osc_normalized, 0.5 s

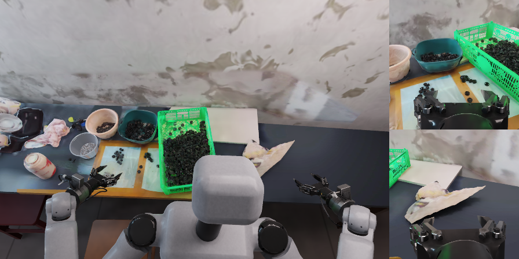R 298 -452 165, 76 31 -57, 36 -93 -2, 88. L 296 443 168, 76 -32 -57, -39 -92 1, 88. Camera -154 25 1205, 56 3 -83, 5 -100 -1

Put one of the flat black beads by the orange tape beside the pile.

[0.000, 0.000, 0.000, 0.000, 0.000, 0.000, -0.99, 0.167, -0.173, -0.300, 0.245, 0.291, -0.378, 0.26]
